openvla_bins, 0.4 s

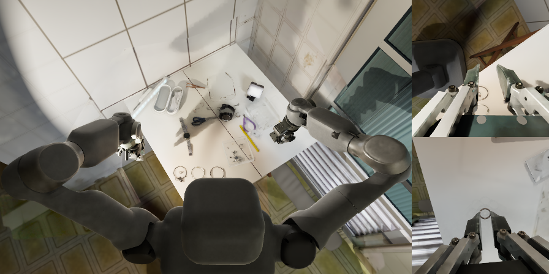R 354 20 1316, 1 39 92, -55 -77 33, 17. L -270 85 1182, 1 39 92, 12 -91 39, 26. Camera 1252, -1 -40 -92

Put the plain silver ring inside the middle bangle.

111 132 121 127 127 124 32 128 128 128 128 128 128 76
